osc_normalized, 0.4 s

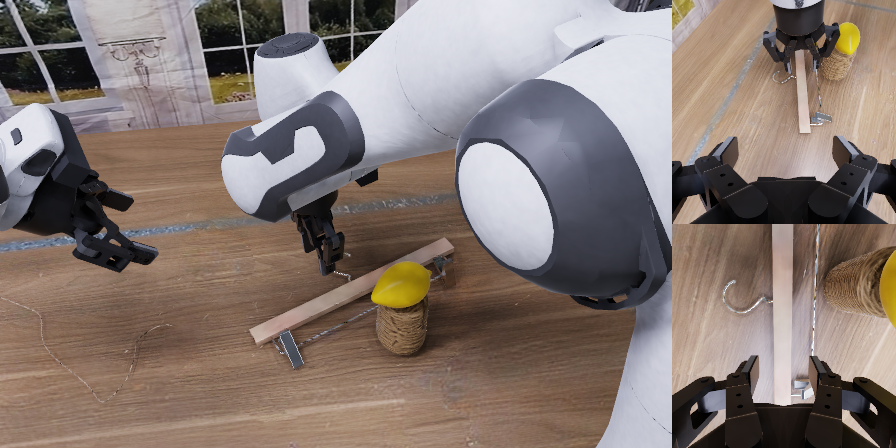R 483 -60 125, -11 -7 -99, -94 -32 13, 45. L 449 160 265, 21 -61 -77, -95 -32 0, 85. Camera -89 13 879, 63 -11 -77, -17 -99 0

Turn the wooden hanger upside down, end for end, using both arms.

[-0.037, -0.020, -0.293, 0.000, 0.000, 0.000, -0.06, 0.002, 0.001, 0.002, 0.000, 0.000, 0.000, -1.00]
